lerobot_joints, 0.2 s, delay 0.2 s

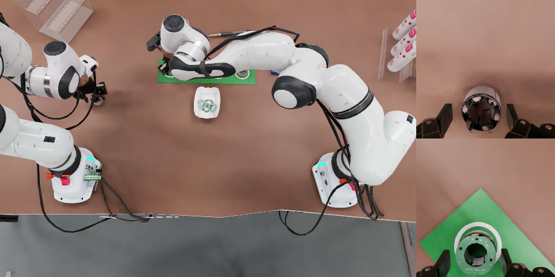R joints 50 62 11 -60 -15 132 16, 446 168 39, 14 16 -98, 76 -65 1, 64. L joints -10 -4 2 -174 1 168 -20, 290 491 32, -1 1 -100, 21 -98 -1, 64. Camera -238 3 1142, 31 -1 -95, 2 -100 1
{"right_j1.pos": 50.3, "right_j2.pos": 61.9, "right_j3.pos": 11.2, "right_j4.pos": -60.1, "right_j5.pos": -14.9, "right_j6.pos": 132.3, "right_j7.pos": 15.6, "right_grip.pos": 74, "left_j1.pos": -10.3, "left_j2.pos": -4.0, "left_j3.pos": 1.7, "left_j4.pos": -173.8, "left_j5.pos": 0.6, "left_j6.pos": 168.4, "left_j7.pos": -19.8, "left_grip.pos": 75}

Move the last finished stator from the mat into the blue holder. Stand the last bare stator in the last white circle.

{"right_j1.pos": 50.4, "right_j2.pos": 62.7, "right_j3.pos": 10.8, "right_j4.pos": -59.1, "right_j5.pos": -14.9, "right_j6.pos": 133.6, "right_j7.pos": 15.7, "right_grip.pos": 75, "left_j1.pos": -10.8, "left_j2.pos": -1.9, "left_j3.pos": 1.8, "left_j4.pos": -173.6, "left_j5.pos": -1.5, "left_j6.pos": 170.9, "left_j7.pos": -18.3, "left_grip.pos": 74}
